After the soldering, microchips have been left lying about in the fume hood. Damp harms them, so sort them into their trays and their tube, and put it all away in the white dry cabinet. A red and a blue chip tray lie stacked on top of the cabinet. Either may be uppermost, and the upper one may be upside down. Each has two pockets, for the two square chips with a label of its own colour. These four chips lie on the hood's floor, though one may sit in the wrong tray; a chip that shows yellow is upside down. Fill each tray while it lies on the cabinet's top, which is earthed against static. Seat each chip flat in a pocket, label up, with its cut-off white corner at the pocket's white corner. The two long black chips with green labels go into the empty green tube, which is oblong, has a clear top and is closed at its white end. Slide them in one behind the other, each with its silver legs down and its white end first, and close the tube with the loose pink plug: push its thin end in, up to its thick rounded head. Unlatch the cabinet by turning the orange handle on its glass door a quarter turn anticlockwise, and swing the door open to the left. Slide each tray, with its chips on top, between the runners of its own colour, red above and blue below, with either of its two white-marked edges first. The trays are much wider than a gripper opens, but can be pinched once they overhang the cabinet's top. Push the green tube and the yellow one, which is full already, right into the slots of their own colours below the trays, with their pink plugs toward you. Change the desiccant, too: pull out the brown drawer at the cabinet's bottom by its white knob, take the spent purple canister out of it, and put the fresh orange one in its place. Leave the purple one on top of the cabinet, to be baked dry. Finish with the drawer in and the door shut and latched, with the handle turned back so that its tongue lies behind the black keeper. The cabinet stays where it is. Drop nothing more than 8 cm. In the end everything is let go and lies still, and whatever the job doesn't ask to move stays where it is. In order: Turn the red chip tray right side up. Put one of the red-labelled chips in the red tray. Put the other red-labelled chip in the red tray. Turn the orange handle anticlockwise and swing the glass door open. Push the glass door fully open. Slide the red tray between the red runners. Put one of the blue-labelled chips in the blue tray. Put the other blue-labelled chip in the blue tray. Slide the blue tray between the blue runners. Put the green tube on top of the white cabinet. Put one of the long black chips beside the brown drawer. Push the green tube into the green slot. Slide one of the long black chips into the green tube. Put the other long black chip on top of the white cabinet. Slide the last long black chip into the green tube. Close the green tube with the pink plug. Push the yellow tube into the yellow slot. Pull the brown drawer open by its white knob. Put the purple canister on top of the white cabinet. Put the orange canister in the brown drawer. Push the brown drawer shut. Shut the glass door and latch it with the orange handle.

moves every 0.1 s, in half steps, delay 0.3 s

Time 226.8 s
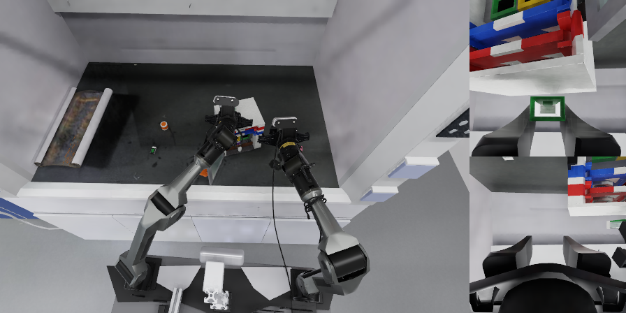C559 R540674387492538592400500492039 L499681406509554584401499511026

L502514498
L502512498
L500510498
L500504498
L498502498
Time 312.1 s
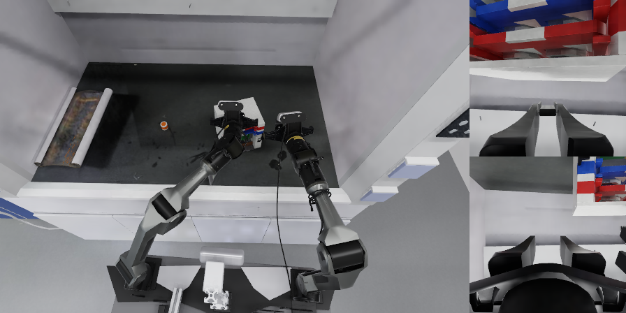C559 R543674392486538592401500485031 L504679406506539592400504505018

L474468496509492509490
L474468496509494509490
L476468496509494509490
L478470497509494507490
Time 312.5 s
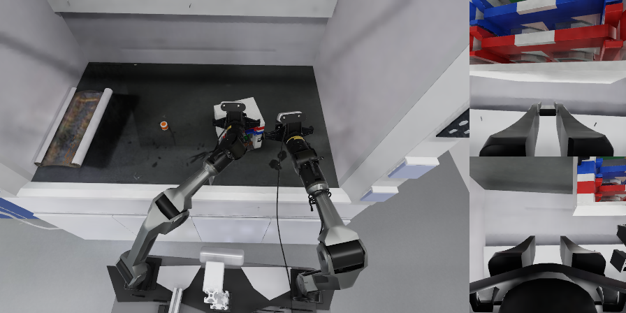C559 R543674392486538592401500485031 L505679406506540592400504505018

L482472497508496505490
L488480497506498504490
L494492498
hold
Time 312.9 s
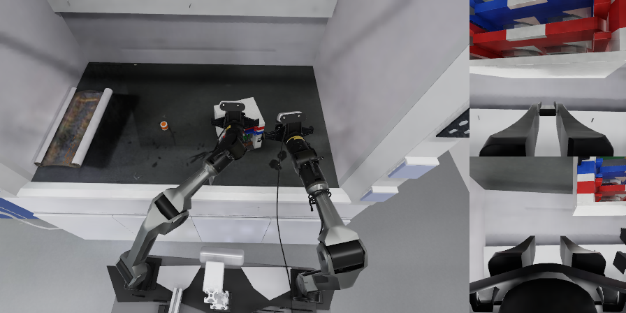C559 R543674392486538592401500485031 L502676406503537593400501503018

L504504502
L504504502
L504502502
hold
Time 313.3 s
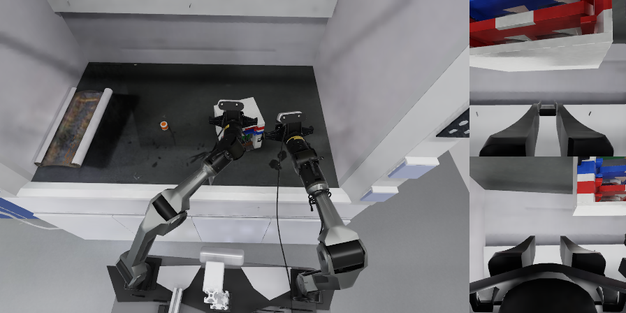C559 R543674392486538592401500485031 L501675406502536593400499502018

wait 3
L504510500498500500490
L504520500496500500490
L504532500492500501490
L502540502490500501490
L502542502488500501490
L500536502490500501490
L498534502492500501490
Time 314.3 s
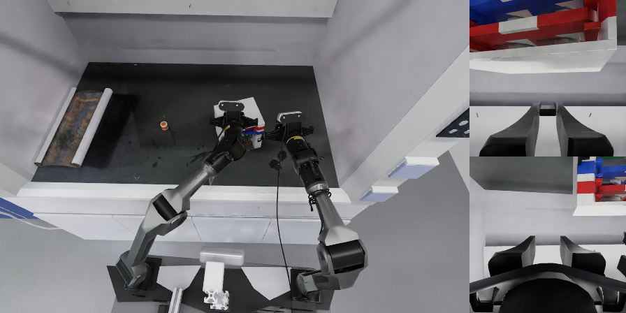C559 R543674392486538592401500485031 L502677405502537593400500502018

L496530502494500502490
L498528500
L496522500
L494512500
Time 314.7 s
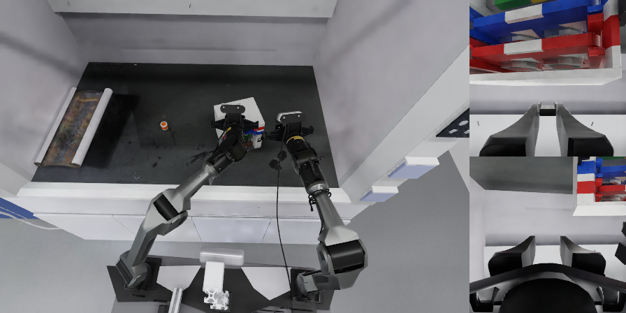C559 R543674392486538592401500485031 L503682405503541591400499503018

L490504501498498500490
L488502501
L488502501
L490502499
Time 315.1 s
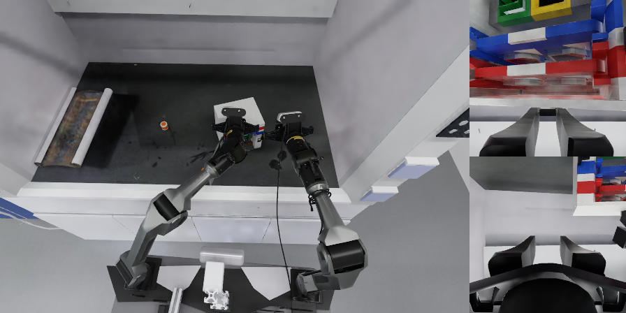C559 R543674392486538592401500485031 L504686405503542591400499503018

L490502499
L490502499
L490502501
L490502501
L490502501
L490502501
L492502501
L494502500
L496502500
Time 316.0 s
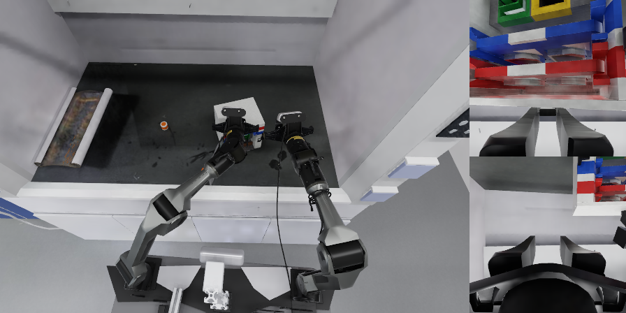C559 R543674392486538592401500485031 L503686405503542591400499504018

L496502500
hold
hold
hold
hold
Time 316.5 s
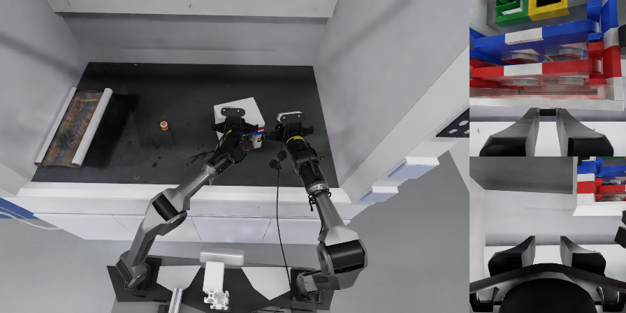C559 R543674392486538592401500485031 L503686405502542591400499503018

hold
L500502500500500500514
L500500500500500500513
L500500500500500500510
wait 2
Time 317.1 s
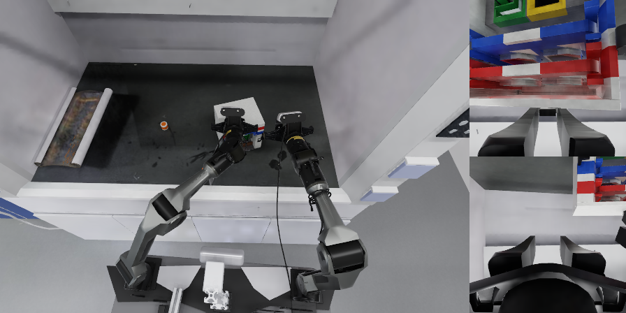C559 R543674392486538592401500485031 L502686405502543590400499503029

hold
L502490496
L501482492
L493466486
L485446481498502500500
L461446485494504500500
L437452492488508501500
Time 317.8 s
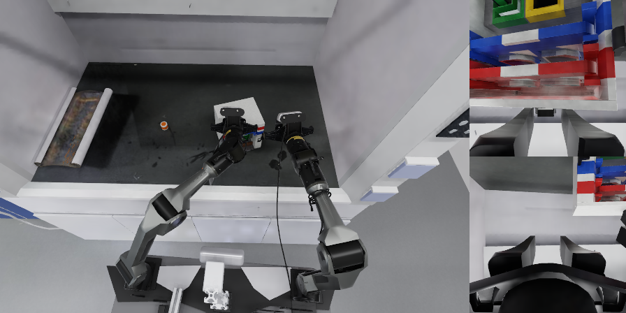C559 R543674392486538592401500485031 L502685405501544590400499502030

L440468500488506501500
R488504507 L432488509488510503500
R477506512498498500500 L433502511486514503500
R469508516 L435506512486518503500
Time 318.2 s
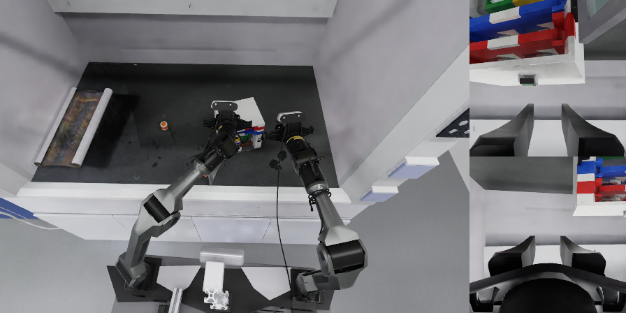C559 R543674392486538592401500485031 L493677403503548588400500503030

R455508519494500500500 L433504519490520499500
R445510522490502499500 L435504518494522498500
R439510522490504497500 L439506520496522496500
R441506520492508497500 L441506520500520494512
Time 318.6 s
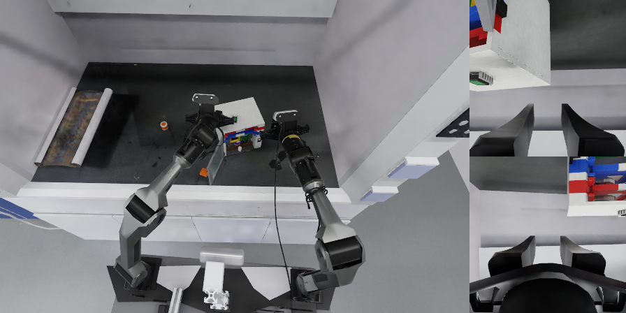C559 R538675394485539591401499484031 L478677404505557582400498508030

R441500518496512496500 L441506520501518492512
R447496518498516496500 L443504520503516490506
R453488513502520498500 L441502520505512488505
R459482511506522498500 L439500518507508487505
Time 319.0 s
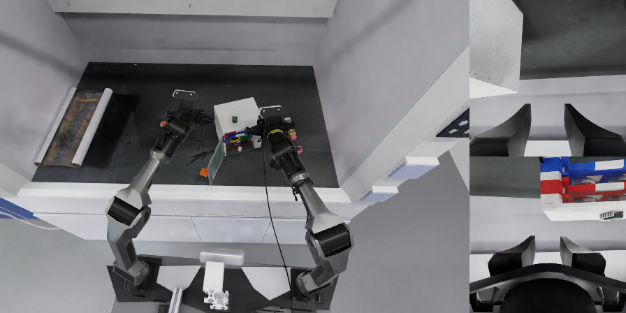C559 R526676398487543589401499486031 L464680406511561578401499515041

R462476509510522499500 L439498518507506487500
R478474505510520497500 L439496518509506487500
R492474501510518497500 L437496518511504487500
R504474498510518495500 L437496518513502487500
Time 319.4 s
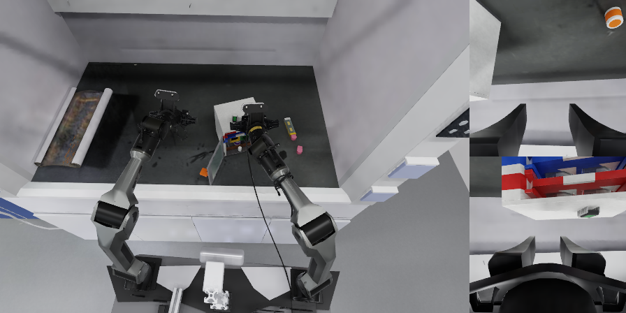C559 R514675401493541591400498493031 L449681406514563577402500518046

R514476497508514495500 L441496520515500489500
R522480497506512494500 L451496523515500491500
R528482498503510492500 L464494525515500491500
R528482498503510492500 L472494524513500491500
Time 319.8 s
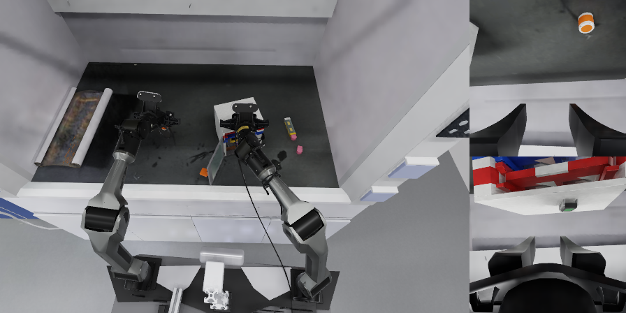C559 R509674401497538592400496498031 L435683406516561577402500519046

R528484496503510492500 L480492523513498489500
R528484496503510492500 L488490523513498489500
R524486496504508494500 L492490523513498489500
R516486495504504496500 L494490522511498489500
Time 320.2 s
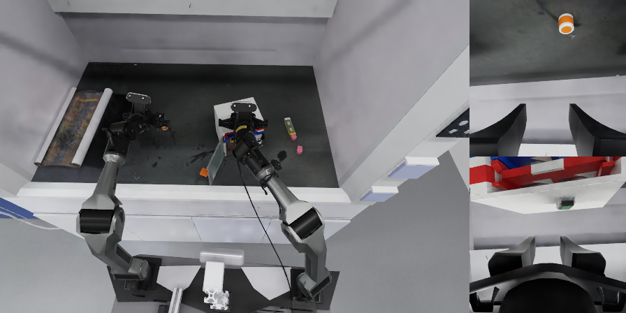C559 R509673402498538593400496499031 L428684407515560579402498520046

R510488495 L494490522511496489500
R506492496 L494492522511496487500
R504498498 L492492523511496487500
R502504498 L495492522511496487500
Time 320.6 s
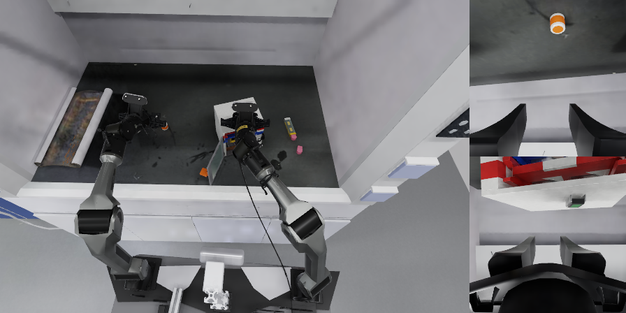C559 R511672402502536593400499502031 L425684407514559580402496520046

R500506500 L501490520511496487500
R500504500 L505490520511498487500
L507488520509498487500
L507488522509498487500
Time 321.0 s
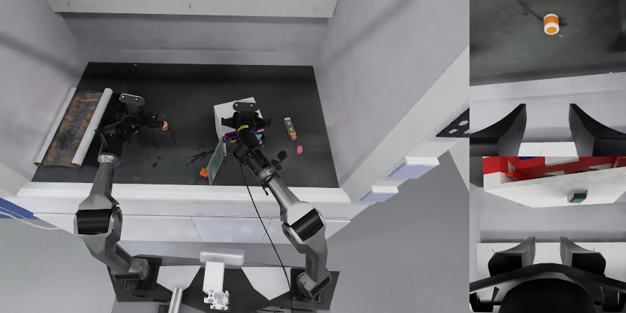C559 R512671401502536593400499502031 L423685407514558580402495520046

L509488521509496485500
L509488521509496485500
L507490518507496487500
L507496514505498492500
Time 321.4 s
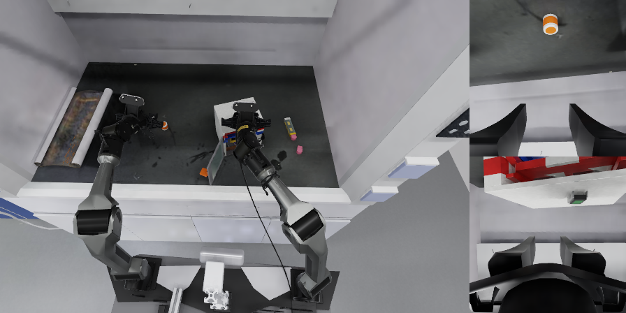C559 R512671401502536593400499502031 L423684407514557581402495520046

L505500510
L502502506
hold
hold
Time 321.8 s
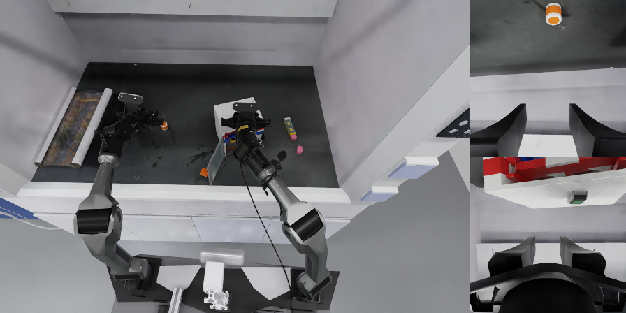C559 R512671401502536593400499502031 L423683410515553583402499518046

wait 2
R494504500
R486508501
R468520502498500500505
R454532503498500500505
R460530505
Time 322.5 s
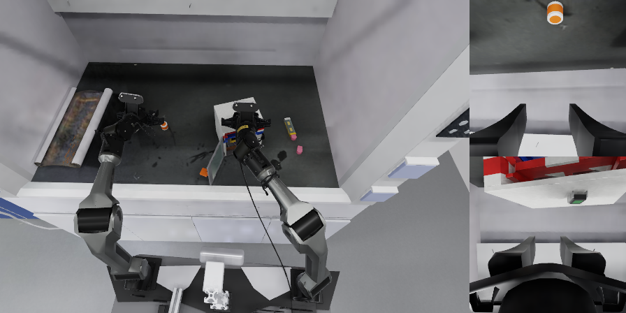C559 R511671401502536593400499502031 L423683410515553583402500518046

R468530506
R478526505
R482524505
R486522505
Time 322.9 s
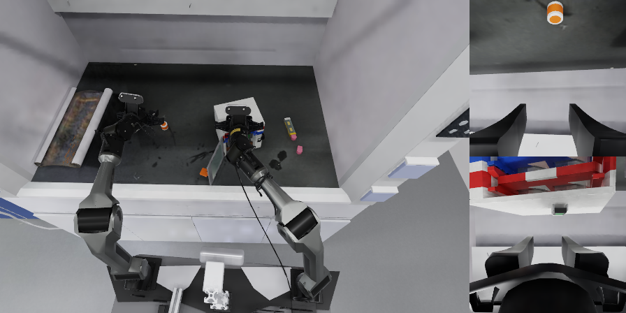C559 R505676401501537593400500501036 L423683410515553583402500518046

R490526505
R494528504
R494530504
R492528505
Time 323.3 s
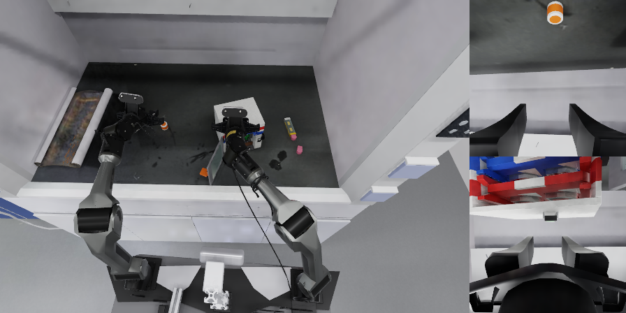C559 R503678401502536593400499502036 L423683410515553583402500518046

R492522503
R494520502
R496520502
R496518504
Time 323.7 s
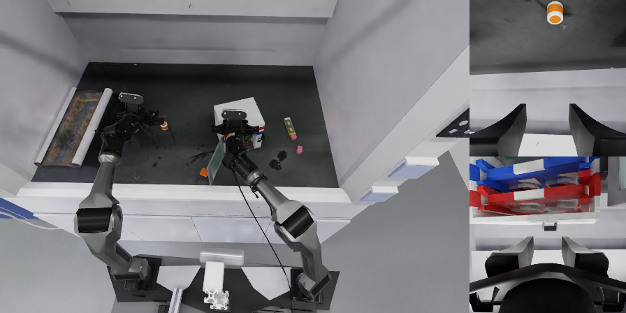C559 R503681401502536593400499502036 L423683410515553583402500518046

R498514504
R498510502
R498510502
R498510502
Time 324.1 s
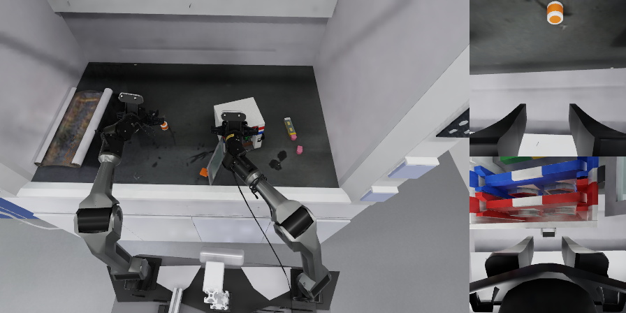C559 R502682401501536593400498502036 L423683410515553583402500518046

R500510502
R498508502
R500506502
hold
hold
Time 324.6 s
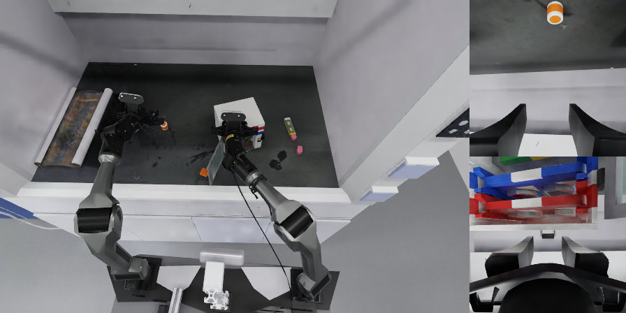C559 R502683401502536593400499502036 L423683410515553583402500518046

hold
hold
R500498500498500500464
R500498500498500500464
R500498500500500500480
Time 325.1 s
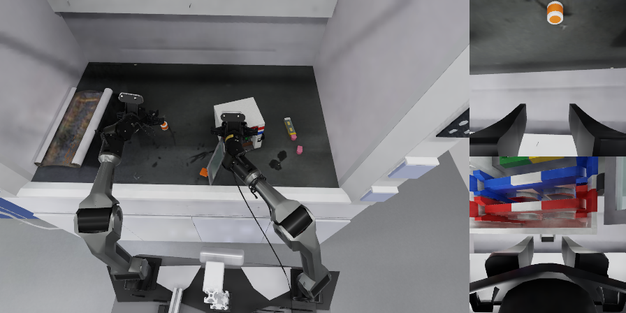C559 R502684401502536593400499502036 L423683410515553583402500518046

R502498500500500502484
R502498500500500502484
R502498500500500502484
hold
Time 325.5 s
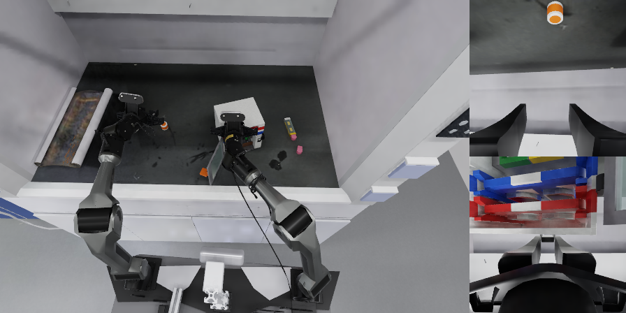C559 R502684401501537593400500502017 L423683410515553583402500518046

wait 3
R500492500
R500484498
R509464489498498502490
R519446481496494502490
R535442460494484504490
R548444443492476507490
R539460447492476507490
R528494446494470504490
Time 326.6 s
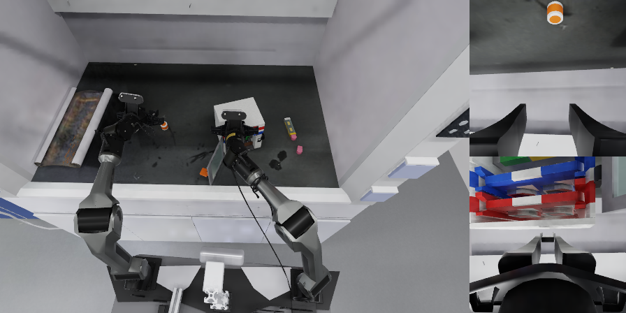C559 R504679399498540592400497499017 L423683410515553583402500518046

R520522443494464502490
R511526455496468502490
R506536464498470504490
R504548466502470506490
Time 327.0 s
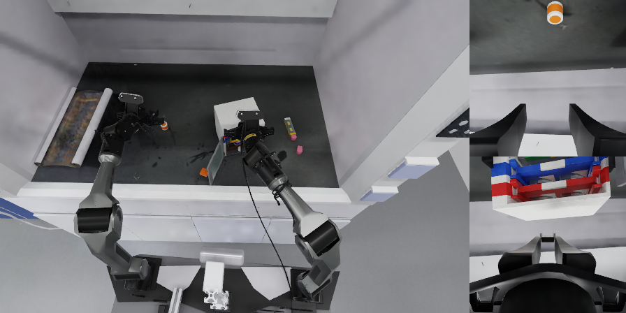C559 R513676388485545588401495486017 L423683410515553583402500518046

R498544474503476508490
R495550482509480507490
R495558488511484511490
R494544494513486511490
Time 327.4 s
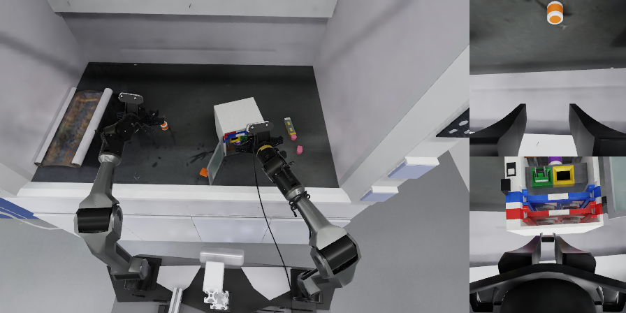C559 R518684381474549583404496472017 L423683410515553583402500518046

R492550507515494511490
R493554517519498511490
R493550518519502513490
R496562528517510507490
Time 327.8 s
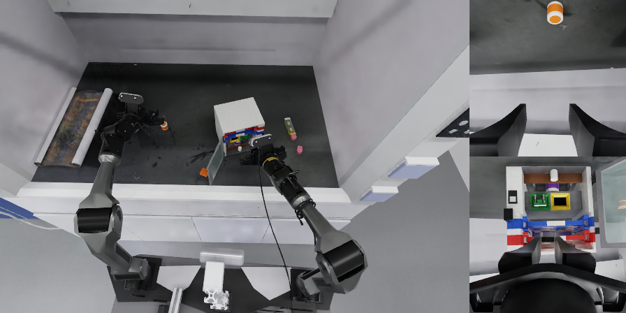C559 R519694378467547582407497464017 L423683410515553583402500518046

R500566536512516505490
R503564538512518503490
R506548532510516503490
R504532534508514503490
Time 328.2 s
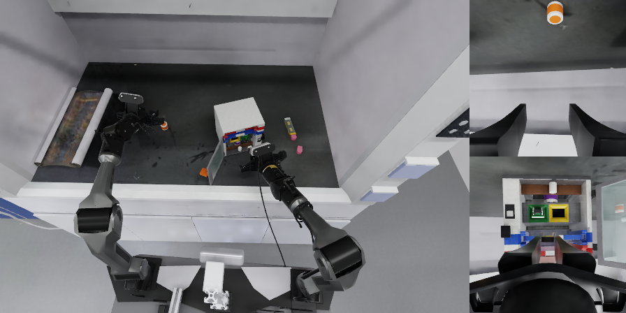C559 R518704379466541585407498463017 L423683410515553583402500518046

R501522538506512504490
R499518538506510504490
R499510538508510505490
R498502536508510505490
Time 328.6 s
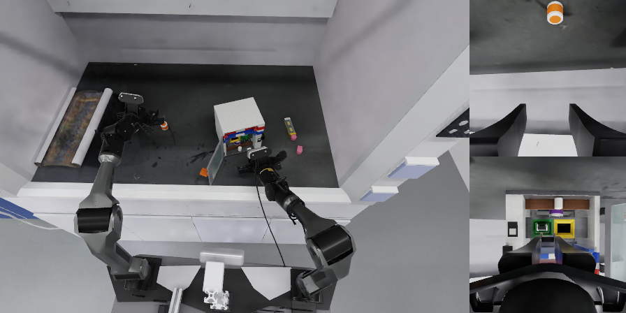C559 R518711382470541586406500467017 L423683410515553583402500518046

R500496530508508505490
R500494530508508505490
R500494532509508507490
R498494534508508505490
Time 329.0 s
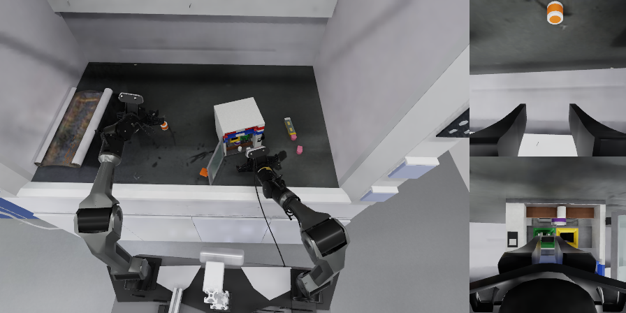C559 R518714385471541587405501468017 L423683410515553583402500518046

R500492530508508505490
R504490526508508505490
R505490520509508507490
R507490518507508508490
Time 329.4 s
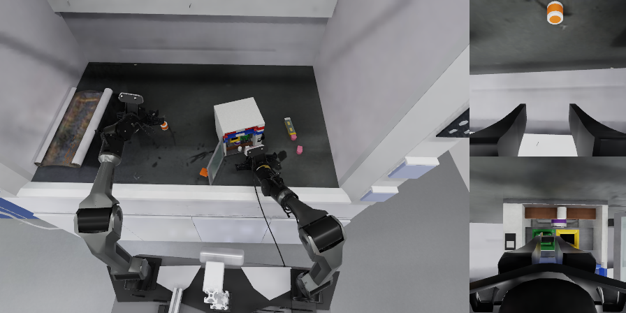C559 R517715387471541587405501468017 L423683410515553583402500518046

R505490518509508507490
R507490518508508505490
R507492516506508506490
R505492510504506506490
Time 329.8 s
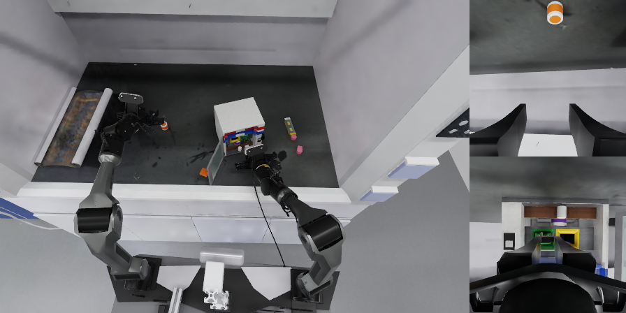C559 R517715388471540587405501468017 L423683410515553583402500518046

R502494506
hold
hold
hold
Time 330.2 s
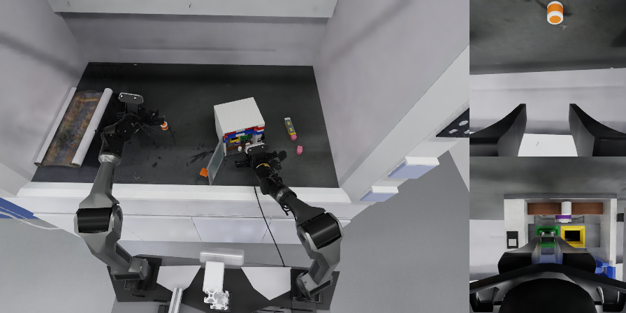C559 R517714390473537589404499471017 L423683410515553583402500518046

hold
R498500502
R496500506
R497500510
R497500510
R498502506
hold
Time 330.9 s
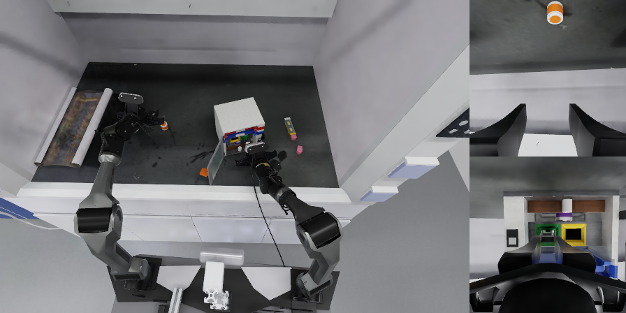C559 R517713391473536589404499472017 L423683410515553583402500518046

hold
hold
hold
R500502502
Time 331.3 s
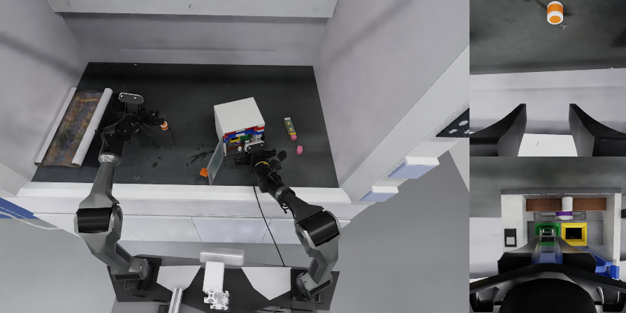C559 R517713392473536589404499472017 L423683410515553583402500518046

R498502504
R497502510
R497502514
R497502512
R497500512
R497500512
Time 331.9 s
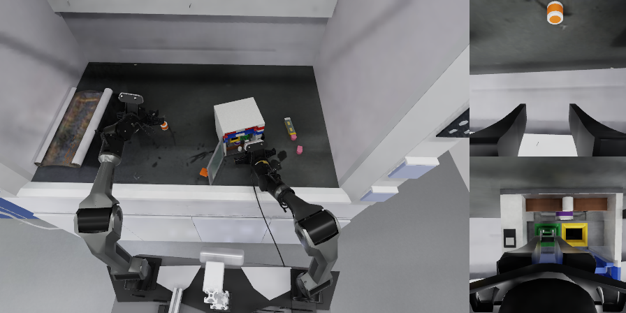C559 R516713393473536589404499472017 L423683410515553583402500518046

R497500510
R497498512
R497498514
R497498512
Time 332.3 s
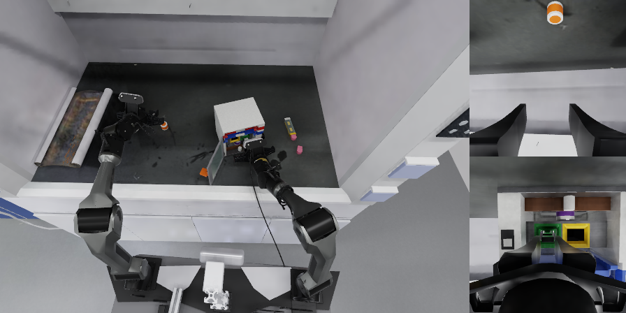C559 R516713395473536589404499472017 L423683410515553583402500518046

R497496512
R497496512
R497496510
R497496508
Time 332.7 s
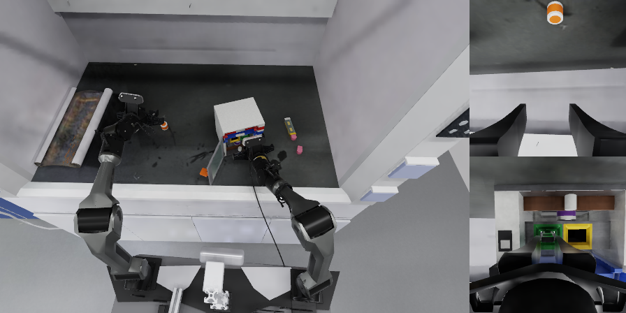C559 R515714398473536589404499472017 L423683410515553583402500518046

R499494508
R499496508
R499496508
R496496506
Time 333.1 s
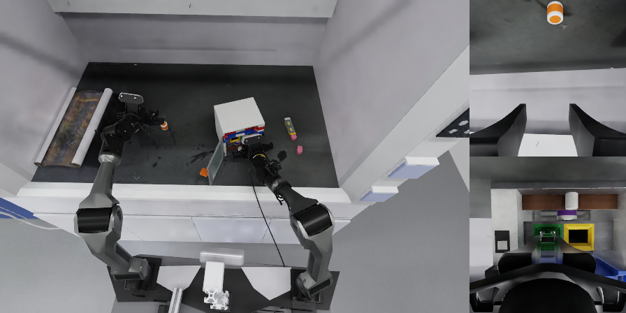C559 R514713400473537589404499472017 L423683410515553583402500518046

R496494506
R496494506
R500500500
hold
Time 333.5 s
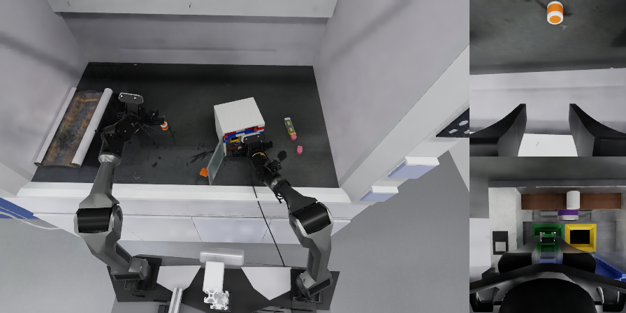C559 R514714401473537589404499472017 L423683410515553583402500518046

R500498498
R502498496
R502498496
R502498494
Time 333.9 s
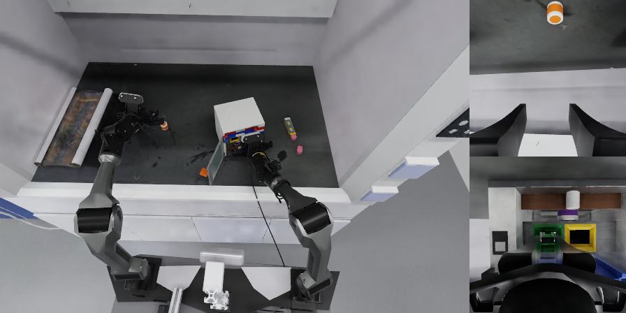C559 R514714401473537589404499472017 L423683410515553583402500518046

R503498492
R503496492
R503498492500500500514
R502498494500500500508
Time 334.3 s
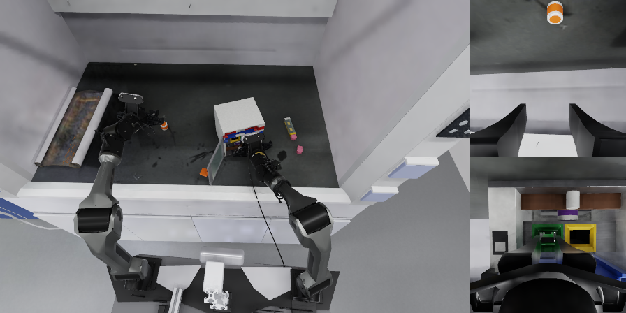C559 R514714401473537589404499472017 L423683410515553583402500518046

R502496494500500500505
R502496494
R502496494
R502496494
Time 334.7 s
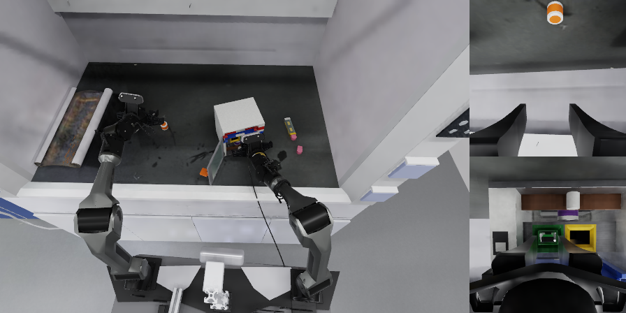C559 R514714401473537589404499472025 L423683410515553583402500518046

R502494494
R503494488
R505496480
R513500461
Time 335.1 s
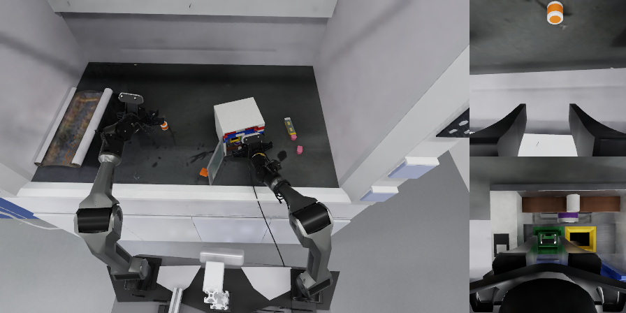C559 R514714400473538589404499472025 L423683410515553583402500518046

R520502445500502500500
R538508441496506500500
R553514446492510501500
R551516460492510501500
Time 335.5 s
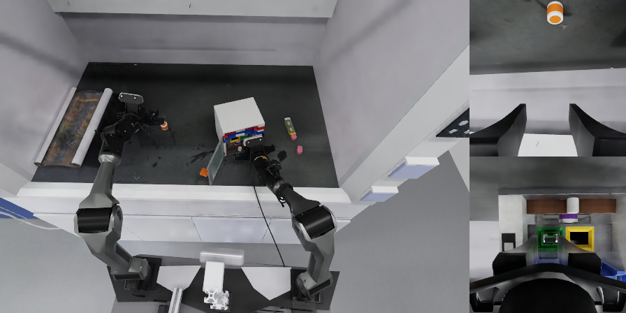C559 R517714394474539589404499473025 L423683410515553583402500518046

R567512477494516502507
R577510487496518500507
R586508492496522500500
R588504502500522498506
